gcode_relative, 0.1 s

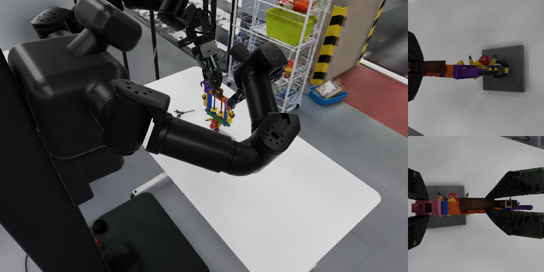R 468 -57 251, -4 50 -86, 100 8 0, 18. L 457 28 289, 3 -50 -87, 100 8 -2, 10. Camera -163 -689 924, 45 57 -69, 79 -61 1

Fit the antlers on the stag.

T1 G91 G1 X0.0 Y0.0 Z0.0 A0.0 B0.0 C0.0 S0.0
T2 G91 G1 X2.1 Y0.1 Z0.0 A0.0 B0.0 C0.0 S0.0
